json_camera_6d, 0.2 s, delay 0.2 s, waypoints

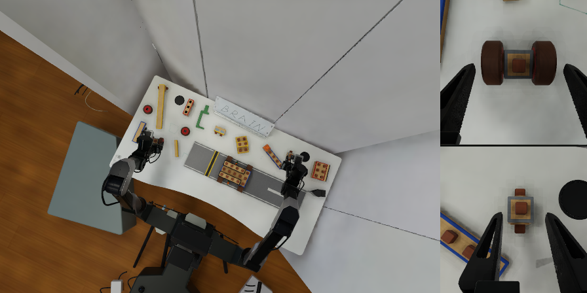R 393 68 1366, 22 -61 77, 96 29 -4, 46. L -364 -24 1375, 9 -41 91, 99 16 -2, 91. Camera 1430, 0 -11 -99
{"right": {"position": [0.393, 0.068, 1.366], "rotation": [0.199, -0.740, -0.643, 0.956, 0.291, -0.039], "gripper": 0.046}, "left": {"position": [-0.364, -0.024, 1.375], "rotation": [0.135, -0.898, -0.418, 0.987, 0.159, -0.022], "gripper": 0.091}}

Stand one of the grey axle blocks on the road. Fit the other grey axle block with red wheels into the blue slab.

{"right": {"position": [0.394, 0.063, 1.405], "rotation": [0.208, -0.751, -0.627, 0.956, 0.292, -0.032], "gripper": 0.041}, "left": {"position": [-0.363, -0.025, 1.409], "rotation": [0.140, -0.902, -0.409, 0.986, 0.163, -0.021], "gripper": 0.086}}
